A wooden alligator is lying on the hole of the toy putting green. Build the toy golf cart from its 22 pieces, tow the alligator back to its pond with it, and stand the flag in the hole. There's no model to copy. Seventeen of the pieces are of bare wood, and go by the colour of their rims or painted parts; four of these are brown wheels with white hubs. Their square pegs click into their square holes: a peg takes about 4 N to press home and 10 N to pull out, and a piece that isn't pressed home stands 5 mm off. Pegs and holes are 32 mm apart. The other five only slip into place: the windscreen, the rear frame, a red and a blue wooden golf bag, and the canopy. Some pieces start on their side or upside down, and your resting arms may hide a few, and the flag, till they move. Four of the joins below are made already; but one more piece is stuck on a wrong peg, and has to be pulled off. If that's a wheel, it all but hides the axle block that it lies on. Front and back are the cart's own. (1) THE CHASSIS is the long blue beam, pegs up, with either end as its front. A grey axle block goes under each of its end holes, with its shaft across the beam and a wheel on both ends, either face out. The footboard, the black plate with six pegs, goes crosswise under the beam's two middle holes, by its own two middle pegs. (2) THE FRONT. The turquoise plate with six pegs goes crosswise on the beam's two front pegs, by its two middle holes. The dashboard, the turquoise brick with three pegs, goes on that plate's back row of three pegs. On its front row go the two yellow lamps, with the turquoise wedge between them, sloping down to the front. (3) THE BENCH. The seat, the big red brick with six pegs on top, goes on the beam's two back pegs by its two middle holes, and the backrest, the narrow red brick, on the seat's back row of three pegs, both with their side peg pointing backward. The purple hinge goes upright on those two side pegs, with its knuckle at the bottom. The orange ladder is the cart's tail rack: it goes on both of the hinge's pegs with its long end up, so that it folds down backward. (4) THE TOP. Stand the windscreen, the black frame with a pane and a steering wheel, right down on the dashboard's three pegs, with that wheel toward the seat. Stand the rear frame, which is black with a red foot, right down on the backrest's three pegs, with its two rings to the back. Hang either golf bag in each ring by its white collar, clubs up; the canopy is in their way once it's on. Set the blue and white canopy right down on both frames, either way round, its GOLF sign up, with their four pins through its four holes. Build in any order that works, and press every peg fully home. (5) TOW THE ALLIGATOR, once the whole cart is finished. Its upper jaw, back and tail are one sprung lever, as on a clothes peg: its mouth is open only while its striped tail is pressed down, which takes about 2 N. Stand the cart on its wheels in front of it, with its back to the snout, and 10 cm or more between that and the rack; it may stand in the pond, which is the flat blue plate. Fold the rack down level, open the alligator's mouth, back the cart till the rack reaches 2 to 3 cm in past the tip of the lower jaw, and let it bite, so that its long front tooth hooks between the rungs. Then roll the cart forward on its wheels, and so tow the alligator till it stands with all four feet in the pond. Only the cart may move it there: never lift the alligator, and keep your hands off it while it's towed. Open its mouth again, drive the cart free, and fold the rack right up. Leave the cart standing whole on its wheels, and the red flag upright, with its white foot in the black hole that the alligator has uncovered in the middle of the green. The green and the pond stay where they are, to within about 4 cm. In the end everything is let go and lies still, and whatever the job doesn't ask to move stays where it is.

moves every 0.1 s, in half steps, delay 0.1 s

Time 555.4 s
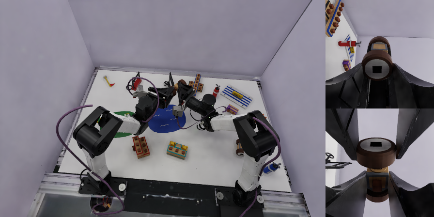C556 R520668401422499562501400500031 L513669394549500587501400500051

L498498504
L498498504
L496500504
L496502504
hold
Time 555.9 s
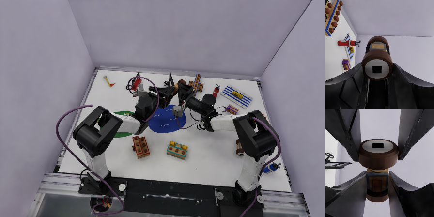C556 R520668401422499562501400500031 L513668394550500587501400500051

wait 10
L498496500
L498496500
L498496500
L498496500
L498496500
L500496500
L500494500
L500494498
L500494498
L500494498
L500494498
L500494498
L500496500
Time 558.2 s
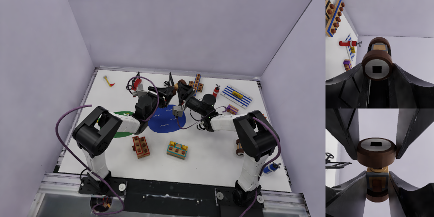C556 R520668401422499562501400500031 L513668394549501587501400500051

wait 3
R496500498
R494500495500498500490
R490500495
R489500493
R487500493
R485500490500496500490
R485500490
R489500493
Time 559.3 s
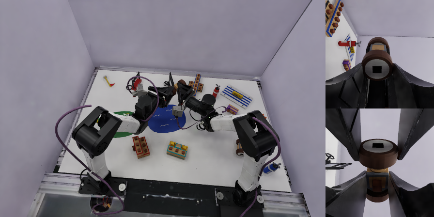C556 R519668401422499562501400500031 L513668394549501587501400500051

R489500493
R491500493
R490500495
R492500495
R496500498
hold
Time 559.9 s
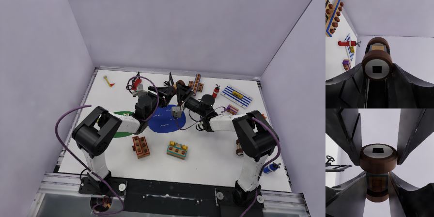C556 R518668400421499561501400499031 L513668394550500587501400500051

hold
R493500493498496500490 L504500500
R485500488498492500490 L508500499
R472502477498486500490 L512498499502502500490
R458502463500478500490 L516496500502504500490
R445502452500470500490 L520496500
R432504441498462498490 L524494501502506500490
R434508441496464498490 L522498500
R436510443496464498490 L520500502
R438512443496464498490 L520502500
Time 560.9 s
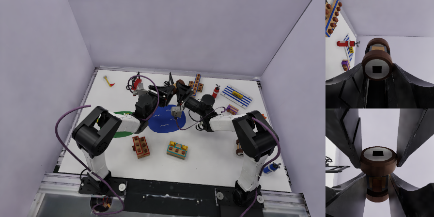C556 R517666400421497561502400498031 L514667395550500587501400499051

R438512443496464498490 L520502500
R450510457496472498490 L516504502
R461512466496478498490 L512506501500502500490
R472510475496484498490 L508506501
R474510477496484498490 L506506501
R480510482496488498490 L502508500500500500490
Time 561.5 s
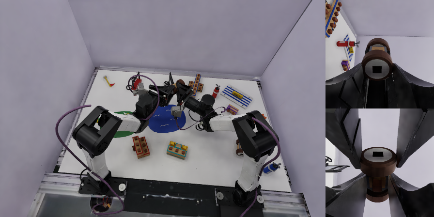C556 R518666400421497561502400498031 L514667395550500587501400499051

R485510486496490498490 L500508500
R489510491496494498490 L498508500
R495510493496496498490 L498510500
R498510498496498498490 L496510500500498500490
R504510500496500500490 L496510498
R504510502 L496510498
R504510502 L496510498
R504508502 L496510498
R504508502 L498510498
R504508502 L498510498
R504510502 L496510498
R504510502 L496510498
R504508500 L496510498
R504508500 L498510496
R504508502 L498510498
R504508502 L498510498
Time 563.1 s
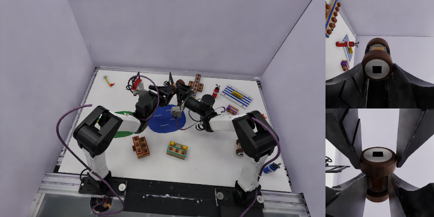C556 R517666400421497561502400498031 L514667395550499587500400498051

R504508502 L498508500
R506506503 L498506500
R506504503 L500504500
R506502503
R506502503
R506504503
R504502502
hold
L500502500500500502523
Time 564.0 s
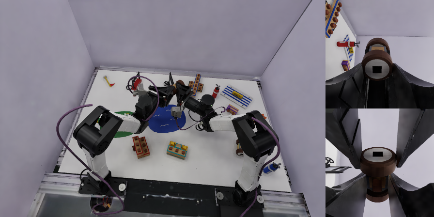C556 R517667400420498560502400499031 L514668395550499587501400499051

L500500500500500500523
L500500500500500500522
R504498502
R504494502
R504494502
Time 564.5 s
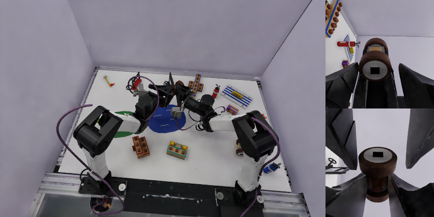C556 R517668399420499560501400501031 L514668395550499587501400499073

R504494502
R504494502
R502494502
R502494500
R502494500
R502494502
R502494502
R502496500
R502498500
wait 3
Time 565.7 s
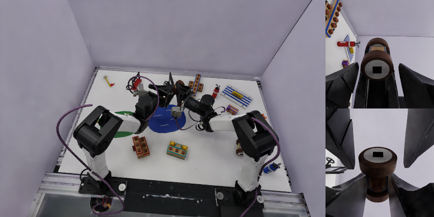C556 R517667400420498560502400499031 L514668395550499587501400499073

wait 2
R500502500 L483500486
R500500500 L467500472
R505506492492506503490 L446498454
R511510487483514506490 L433478445
R516510484479520510490 L429474446506500497500
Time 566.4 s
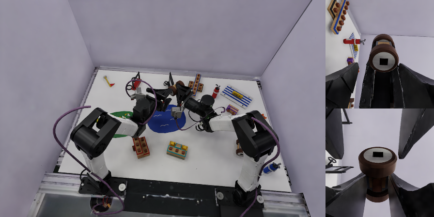C556 R518670400422501562501400503031 L508672389549504587503400503074

R516504478474524513490 L431464447502500504500
R515494471472526517490 L433460445495500512500
R513488475476522516490 L450466457493502511500
R517496476472526515490 L446486456482500522500
R521508476466530515490 L442520454466500533500
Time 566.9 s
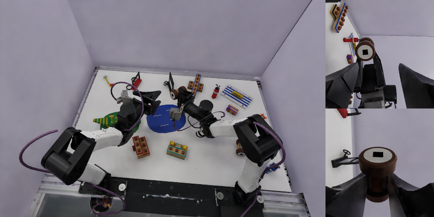C556 R521673396431505572509402516031 L495661380547502588504400500074

R516510478471524511490 L454540461467500531500
R519512474469526513490 L446530454464498532500
R523514474466528515490 L445530452462498536500
R519514476472524513490 L456526463467498531500
R519514472470524515490 L446508458469498531500
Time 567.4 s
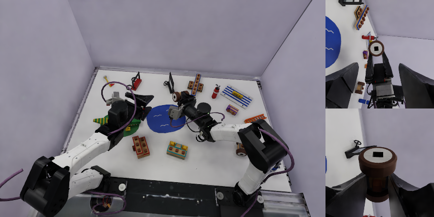C556 R524676392443515581519406530031 L485663372542525587521404517074

R521518470466528515490 L441510452464498532500
R519514474470522513490 L450516459469498527500
R519512470469526513490 L443508450469498529500
R521518468466528515490 L440510441464500532500
R524524464460534516490 L424506434460498538500
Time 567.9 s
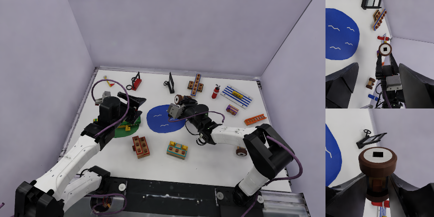C556 R528680389455525585530414541031 L475663366535545583535412533074

R524524460458536518490 L419498429460496540500
R526520463458538520490 L418504421458498540500
R526514464460538520490 L416512417453498541500
R526508466462540520490 L437518431462498532500
R524506464462540520490 L463520448474500521500
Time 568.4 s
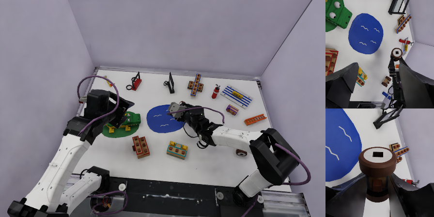C556 R533688382470544585546429553031 L462658356520565574550428549074

R524510462460540520490 L481524466481502512500
R524510460460540520490 L488514479489500507500
R526512459458540520490 L491506487493500505500
R527512455458540520490 L493500491
R527514455458540520490 L492498495
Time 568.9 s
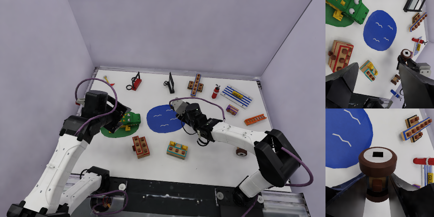C556 R537693377484561577565448555031 L460662352518571568554435554074

R529516453458540518490 L494494499
R531520453458540516490 L496492502
R531522453456540516490 L498496504
R531528453454540515490
R529534451452538517490
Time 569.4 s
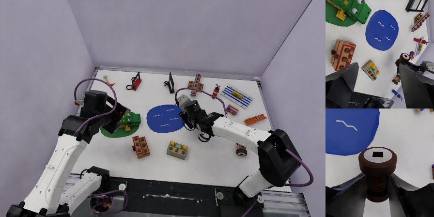C556 R542696371493575566581466547031 L459661352517572567554436554074

R528538447450538517490
R526536444448536517490
R522532444448536517490
R520530444450536517490
R520530440450536517490
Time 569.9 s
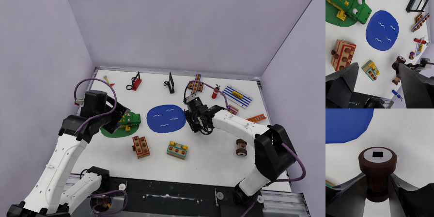C556 R547702365498589546593485534031 L459661352517572567554436554074

R520528440450536517490
R513518449460526514490
R506516458469518511490
R500514466477512508490
R499516472479508506490
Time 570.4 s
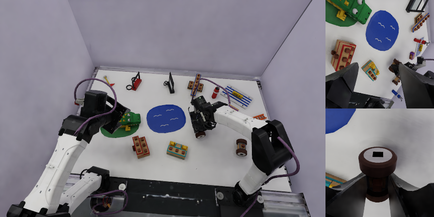C556 R550707360497595531598496520031 L459661352517572567554436554074

R501520472481508504490
R503520472482506502490
R505520472484506502490
R505522472484506502490
R505522472484506502490
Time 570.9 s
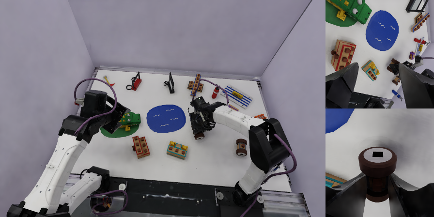C556 R550710359496596528599499517031 L459661352517572567554436554074

R505518474486504501490
R504514476486502501490
R504510476488502501490
R504508476488502501490
R504508476488502501490
R502508476488502501490
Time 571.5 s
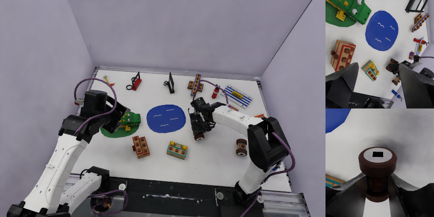C556 R550711359496596526599500516031 L459661352517572568554436554074

R504508476488502499490
R506506479490500499490
R506504483492500497490
R505502488
R503500494
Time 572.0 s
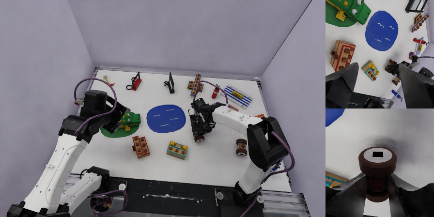C556 R551712356496598522599501515031 L459661352517572568554436554074

hold
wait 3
R500504502
R500510502
R500510504
R497514508
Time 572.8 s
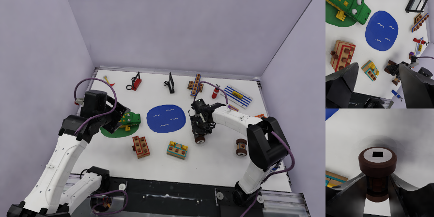C556 R551713355497598520599500515031 L459661352517572568554436554074

R495516512
R495512512
R495508512
R495502514506500503490
R495500514506500503490
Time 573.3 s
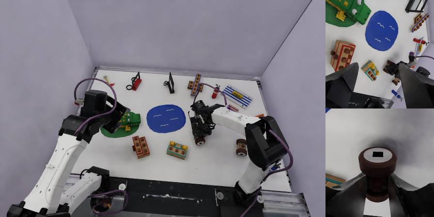C556 R551715354497598519599500515031 L459661352517572568554436554074

R495500514
R495500512
R495500512
R497500508
R499502506
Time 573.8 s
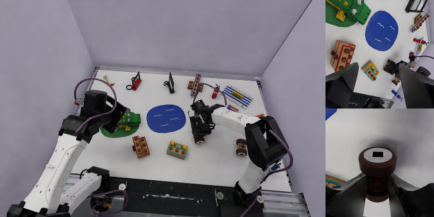C556 R551715356496598521599500515031 L459661352517572568554436554074

R500500502
hold
hold
hold
R500500500500500500523
R500500500500500500523
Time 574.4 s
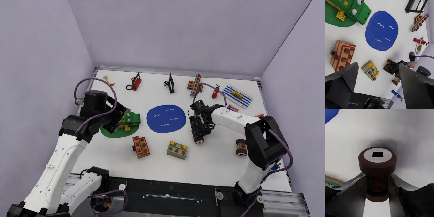C556 R551715356496598521599501515031 L459661352517572568554436554074

R500500500500500500522
hold
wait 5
R500476502
R500454502
R499410506
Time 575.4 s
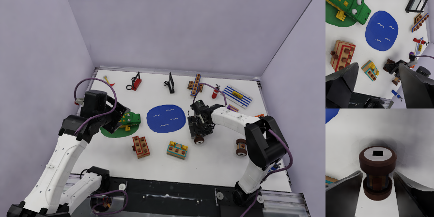C556 R551715355497598521599500515053 L459661352517571568554436554074

R497370514
R500378542512504501500
R506404559520510500500
R516442560521512496500
R519466572523516494500
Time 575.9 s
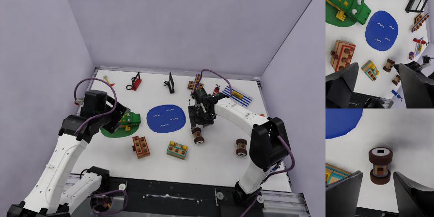C556 R549699364495596528599501512053 L459661352517571568554436554074

R515476588529518495500
R510484602533518495500
R508488611537520496500
R504484619541520496500
R503478625543520496500
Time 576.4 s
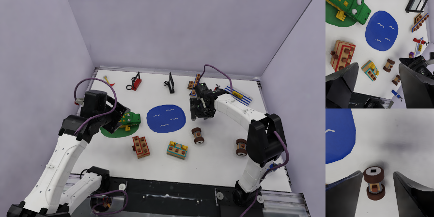C556 R551700378501592540600497504053 L459661352517571568554436554074

R505478627544522499500
R505476629544522499500
R507476627544522499500
R507476629544522499500
R505476627546522499500
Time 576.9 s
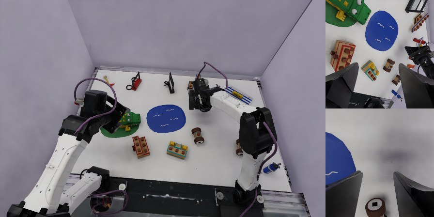C556 R552702396508583556600495493053 L459661352517571568554436554074

R507476627546522499500
R507476627546524499500
R507474629548524499500
R507472623546522499500
R508468595540518500500
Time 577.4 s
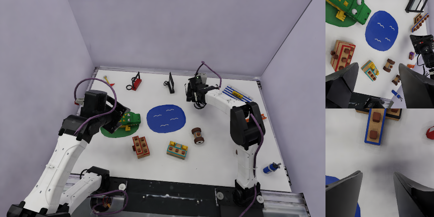C556 R552706415515570569598496483053 L459661352517571568554436554074

R509466583536518500500
R508464575532516499500
R506466575532516501500
R507472567528514501500
R508474555524512501500
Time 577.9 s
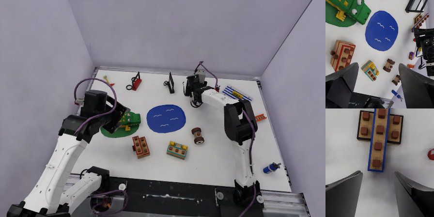C556 R553707425520562576597497477053 L459661352517571568554436554074

R507470549522512500500
R505466547522510500500
R505466545522510500500
R506468543522510502500
R506472541520510502500
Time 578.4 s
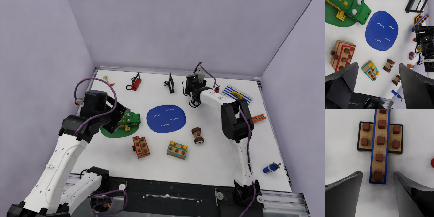C556 R553708430522557579596498474053 L459661352517571568554436554074

R506470537518508502500
R507466531516508502500
R505464527514508501500
R505464525514506501500
R503466524514506501500
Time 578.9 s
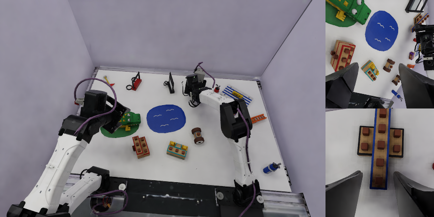C556 R553708432523556580596499473053 L459661352517571568554436554074

R506470521512506501500
R504472519512506501500
R505480513508504501500
R503490506
hold
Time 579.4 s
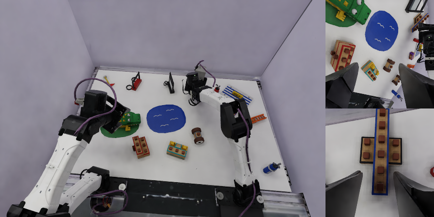C556 R554704434525551582595501470053 L459661352517571568554436554074

hold
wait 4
R501520506
R505534513500500500500
R508544517
R509540513
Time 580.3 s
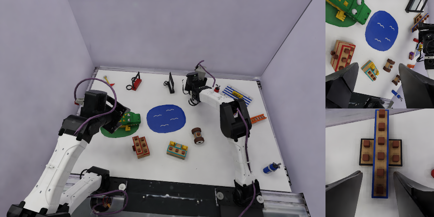C556 R555708436526551582595501469053 L459661352517571568554436554074

R505528511
R499514512
R495510512
R495514512
R497518508
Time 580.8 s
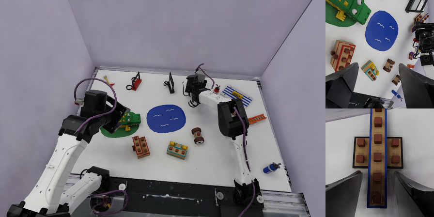C556 R556712437527551582595501468053 L459661352517571568554436554074

R497520508
R499518508
R497512508
R495506506
R496502504
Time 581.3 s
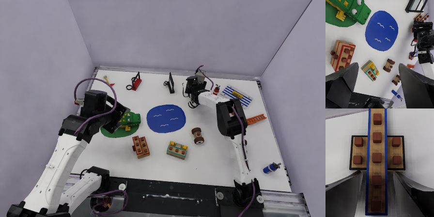C556 R557716438527551582595501468053 L459661352517571568554436554074

R494500501
R494500501
R494500501
R496500500
R496502500
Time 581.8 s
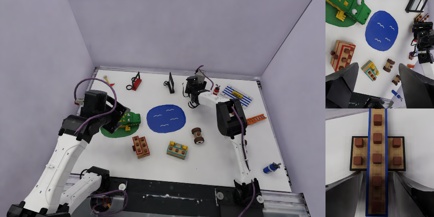C556 R557716438527551582595502468053 L459661352517571568554436554074

R496500500
hold
hold
hold
hold
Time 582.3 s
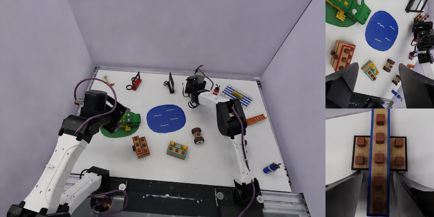C556 R556716439525551582595501470053 L459661352517571568554436554074

R500500498500502500460
R500500498500502500460
R500500498500502500460
R500500498500502500470
R500500498500502500470
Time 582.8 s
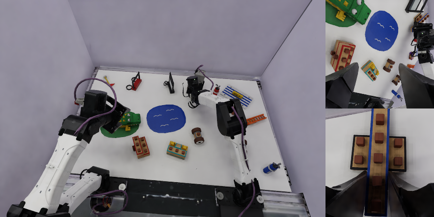C556 R556716439525551582595501470031 L459661352517571568554436554074

R502500500500502500470
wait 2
R491470491
R480442484500500500490
R470436459500494500490
R461432434500488500490
R451428414502482500490
R456430441508484503490
